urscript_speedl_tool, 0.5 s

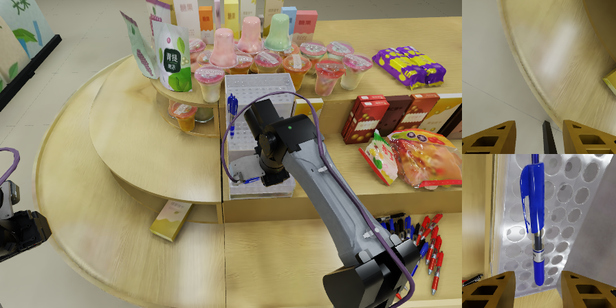R 90 527 399, 3 92 40, -27 -38 89, 29. L -403 470 202, -24 87 42, 87 -1 50, 30. Camera 777, -1 75 66, 100 1 0

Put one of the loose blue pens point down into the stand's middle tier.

speedl(in_tool([0.005, -0.001, 0.050, 0.11, -0.02, -0.02]), a=5) # right
rq_move(172) # right
speedl(in_tool([0.000, 0.000, 0.000, 0.00, 0.00, 0.00]), a=5) # left
rq_move(173) # left
